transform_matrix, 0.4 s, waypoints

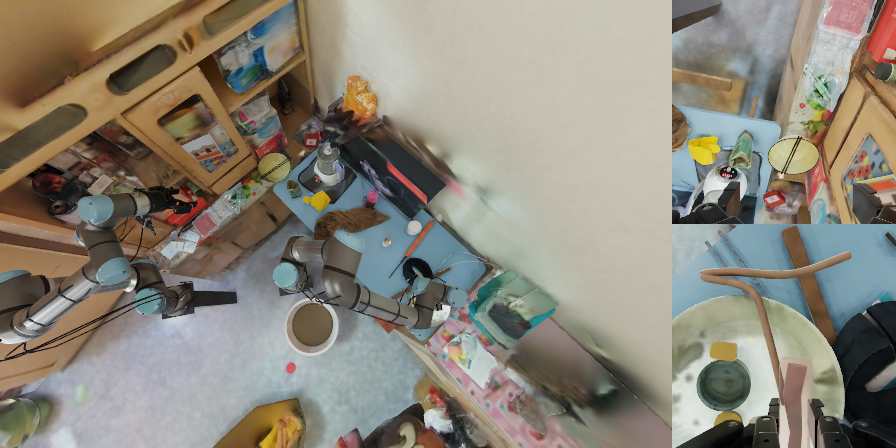R -216 -979 106, 2 -3 -100, 100 -8 2, 25. L 336 -24 499, 38 -39 -84, 71 70 0, 87. Camera -124 -517 1425, 26 -5 -96, -19 -98 0
right matrix: 0.078 0.997 0.019 -0.216 0.997 -0.077 -0.032 -0.979 -0.031 0.022 -0.999 0.106; gripper: 0.025
left matrix: -0.593 0.711 0.379 0.336 0.597 0.703 -0.386 -0.024 -0.541 -0.003 -0.841 0.499; gripper: 0.087

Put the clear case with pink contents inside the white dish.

right matrix: 0.088 0.996 0.018 -0.227 0.996 -0.087 -0.034 -0.987 -0.033 0.021 -0.999 0.061; gripper: 0.000
left gripper: 0.088
